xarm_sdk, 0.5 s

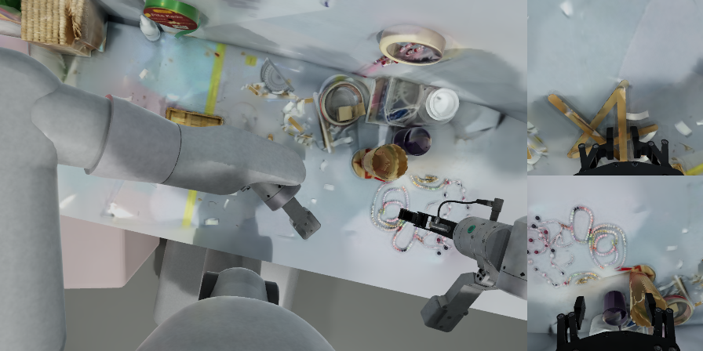R 245 -285 195, -2 -1 -100, 7 100 -2, 70. L 268 11 18, 0 0 -100, -81 59 0, 20. Camera 300 60 848, -5 -8 -100, 20 -98 6
right.set_servo_cartesian([245.1, -285.2, 195.0, -179.1, -0.8, 176.0])
right.set_gripper_position(841)
left.set_servo_cartesian([267.9, 10.5, 17.8, 179.9, 0.0, -126.3])
left.set_gripper_position(244)

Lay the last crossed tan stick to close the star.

right.set_servo_cartesian([244.9, -285.1, 194.8, -179.1, -0.8, 176.0])
right.set_gripper_position(850)
left.set_servo_cartesian([269.5, 23.3, 46.4, 179.9, 0.1, -126.1])
left.set_gripper_position(251)
